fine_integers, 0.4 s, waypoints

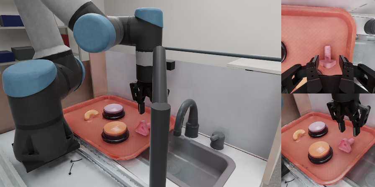R 279 -136 135, 0 -1 -100, 12 -99 1, 44. Camera -123 -502 404, 66 66 -36, 71 -71 0
27928,-13602,13545,31298,1855,51,4383

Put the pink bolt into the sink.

27738,-13286,8769,31345,2135,-46,4378
